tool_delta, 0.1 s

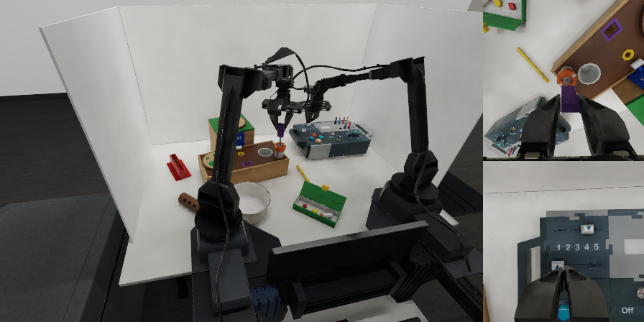R 325 519 1033, -7 94 32, 99 2 16, 0. L 154 428 813, 5 100 0, -90 4 42, 23. Camera 664, 0 59 81, 100 0 0

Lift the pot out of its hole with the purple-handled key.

R500500500500500500500 L498500493500499500477
